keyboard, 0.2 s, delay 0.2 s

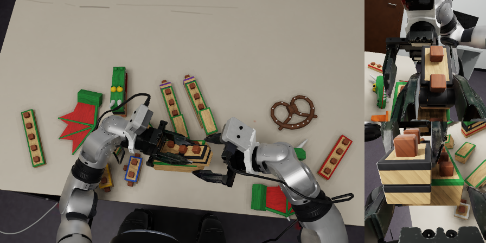R 44 729 154, -82 55 16, 34 24 91, 77. L 15 695 152, 94 -11 -31, -33 -23 -91, 31. Camera 919, 0 95 30, 100 0 0

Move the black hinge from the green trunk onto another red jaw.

R> a3 f1 w1 L> x31
